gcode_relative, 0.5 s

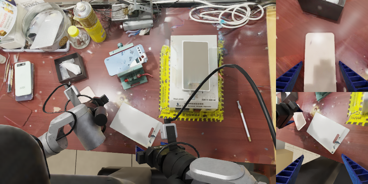R 136 -145 102, 38 52 -77, 13 -85 -51, 95. L 291 100 15, 41 28 -87, 58 -82 1, 90. Camera 134 -203 883, 23 12 -97, 1 -99 -13

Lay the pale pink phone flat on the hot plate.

T1 G91 G1 X0.0 Y0.0 Z0.0 A0.0 B0.0 C0.0 S95.4
T2 G91 G1 X14.7 Y29.0 Z55.2 A0.8 B-1.7 C-4.3 S90.4
